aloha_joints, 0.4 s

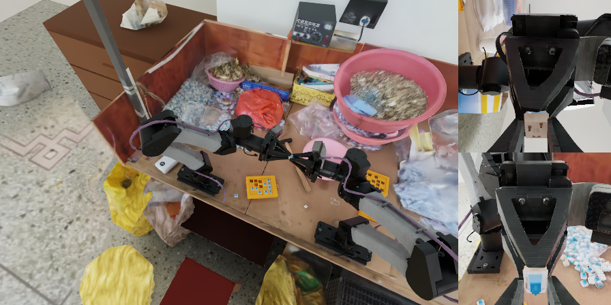R joints 41 50 19 22 -49 -6, 123 -26 240, 0 99 -10, 100 0 -1, 14. L joints -47 59 16 42 43 -91, 123 2 242, 1 -100 0, 2 0 100, 13. Camera -353 0 928, 49 23 -84, 43 -90 0
[-0.816, 1.023, 0.278, 0.737, 0.750, -1.581, 0.15, 0.707, 0.868, 0.328, 0.388, -0.856, -0.099, 0.15]

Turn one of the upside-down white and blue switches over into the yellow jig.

[-0.816, 1.023, 0.278, 0.737, 0.750, -1.581, 0.27, 0.705, 0.869, 0.330, 0.392, -0.863, -0.102, 0.09]
